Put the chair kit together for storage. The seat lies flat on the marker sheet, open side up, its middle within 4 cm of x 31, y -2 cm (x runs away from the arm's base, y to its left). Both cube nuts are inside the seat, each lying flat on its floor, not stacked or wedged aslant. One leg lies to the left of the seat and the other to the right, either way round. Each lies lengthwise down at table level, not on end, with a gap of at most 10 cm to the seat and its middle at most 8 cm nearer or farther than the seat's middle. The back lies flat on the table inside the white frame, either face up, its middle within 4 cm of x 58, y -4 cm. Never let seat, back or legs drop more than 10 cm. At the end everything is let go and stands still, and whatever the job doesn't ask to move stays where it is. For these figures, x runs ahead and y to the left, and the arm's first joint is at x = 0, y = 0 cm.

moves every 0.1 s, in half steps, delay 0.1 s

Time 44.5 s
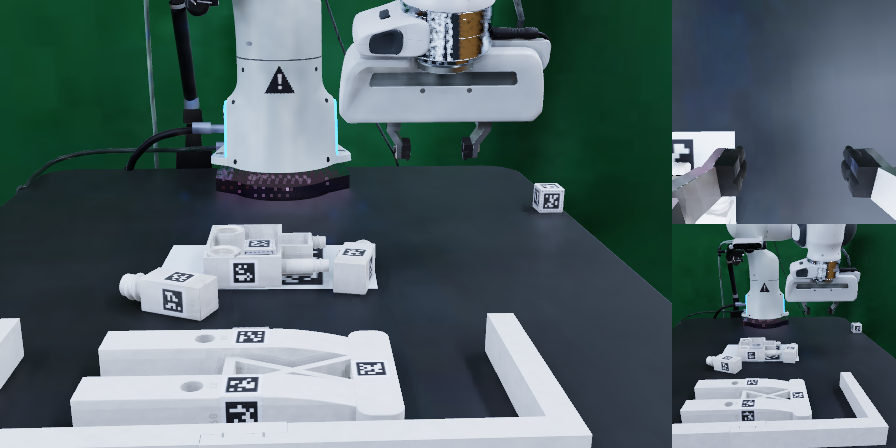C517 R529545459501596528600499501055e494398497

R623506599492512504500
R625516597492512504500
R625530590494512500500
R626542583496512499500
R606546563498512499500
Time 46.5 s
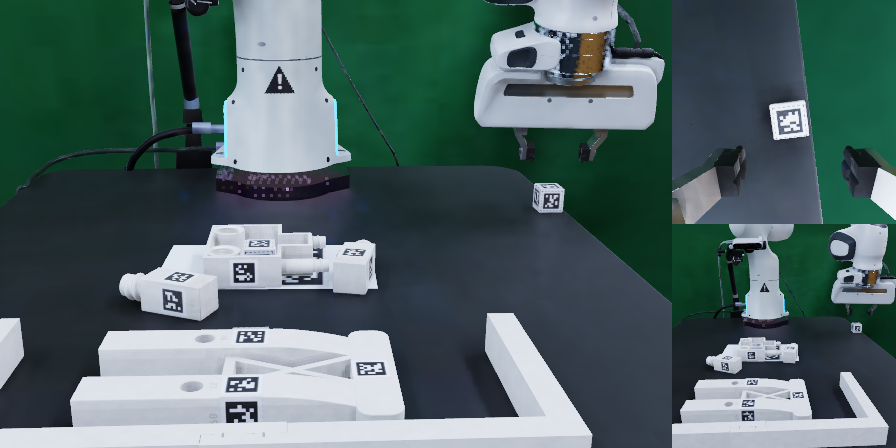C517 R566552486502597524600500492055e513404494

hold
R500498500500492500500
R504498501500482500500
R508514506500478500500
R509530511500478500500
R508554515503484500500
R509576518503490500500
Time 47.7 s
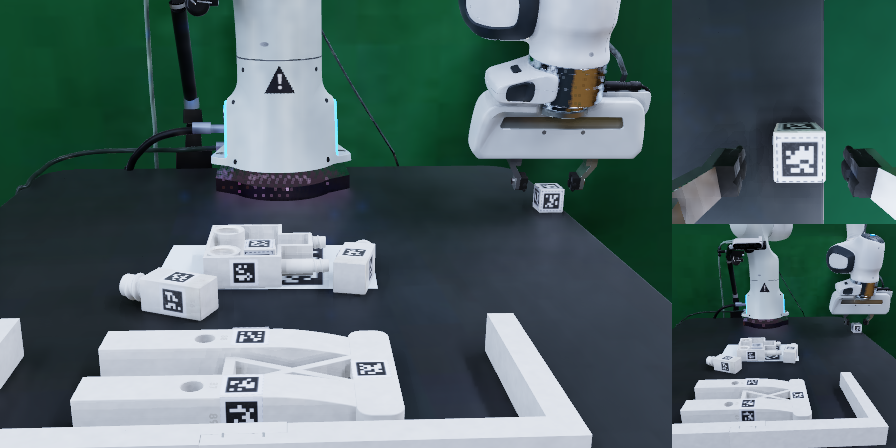C517 R565563490499597523600501503055e521411488

R507510498
R507508498
R504508498
R504508498
R503508500
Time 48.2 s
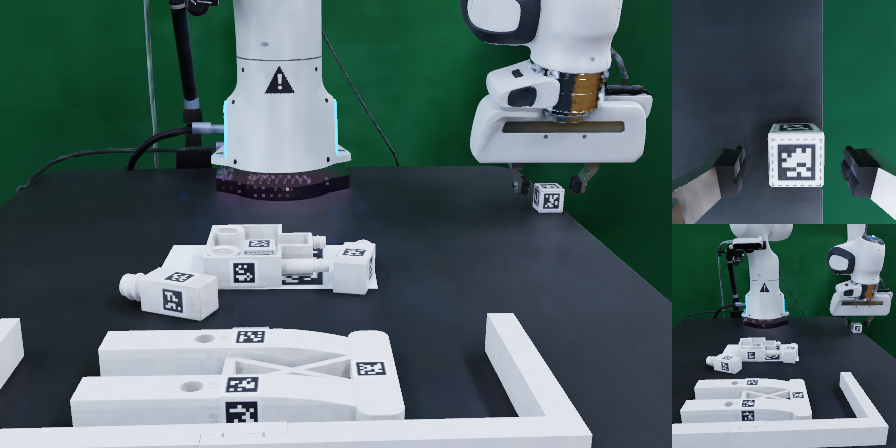C517 R566563490499597523600500504055e522412487

R501508498
R500506500
hold
hold
hold
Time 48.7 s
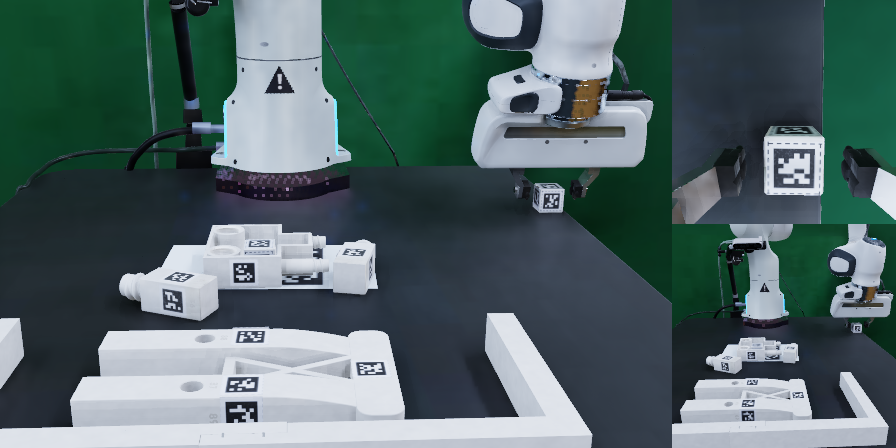C517 R566565490499597524600500505055e523413486

R498496499
R498496499
R498496499
R498496499
hold
R499496502
R500496503
R500496503
R500496503500500500460
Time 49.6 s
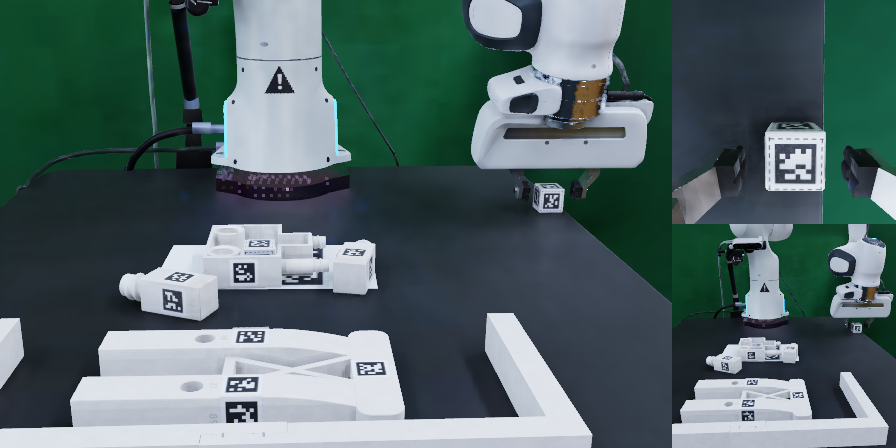C517 R566565490499597524600500505055e523413485

R500496503500500500460
R500496503500500500460
R499496502500500500472
R499496502500500500472
R498496499500500500472
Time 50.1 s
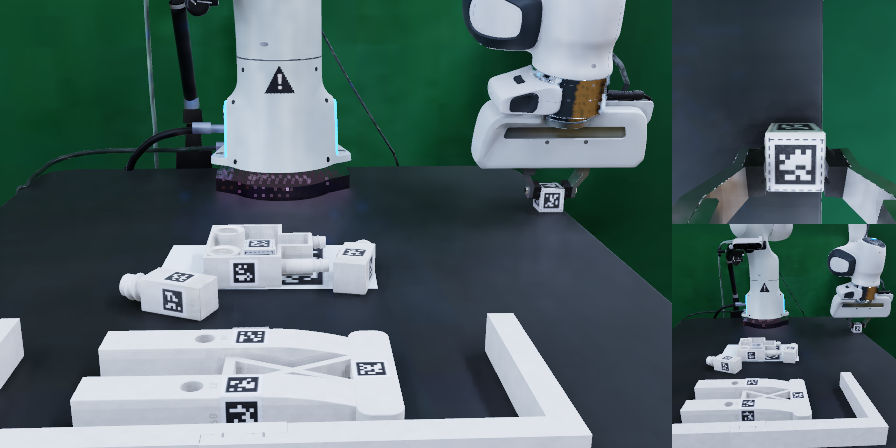C517 R566565490499597524600500505029e523413486

R494470500
R490444502
R484414497
R474390491
R451400453
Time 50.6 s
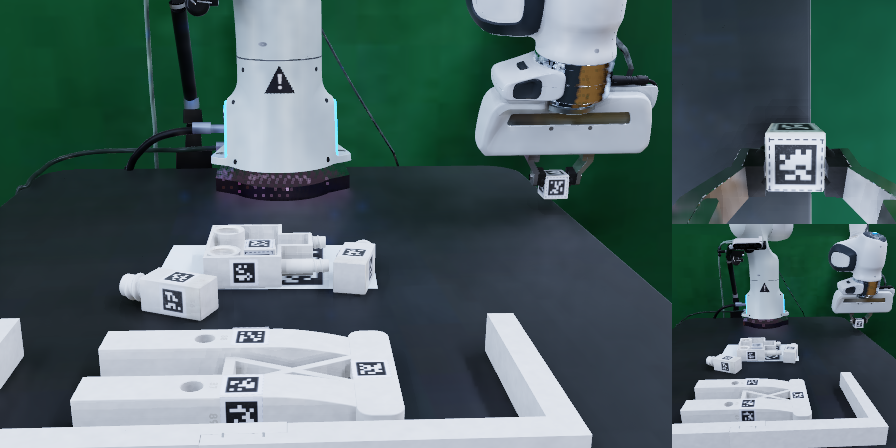C517 R567559490500597525600499504029e518410488

R428420418
R401452388
R384478374
R373496372
R370504378
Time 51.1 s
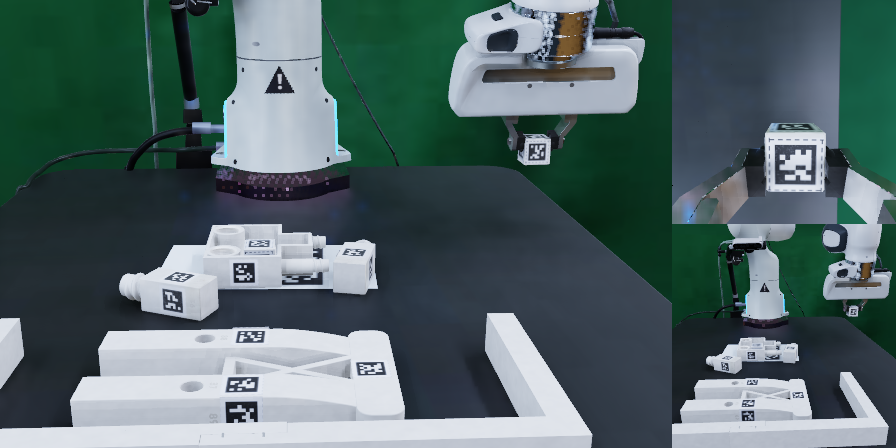C517 R554547473501597524600498504029e503400496

R366504389500496506490
R364500398500494506490
R358498411500494506490
R351496422502496504490
R344494434502496504490
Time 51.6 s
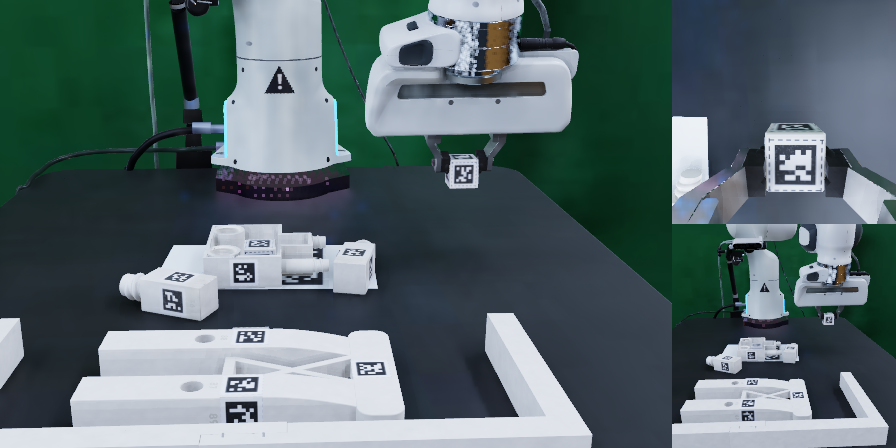C517 R530548452501597524600498504029e496400491

R336494443502496504490
R330494453500496506490
R326494461500496506490
R331500470502496504490
R339506477502496504490
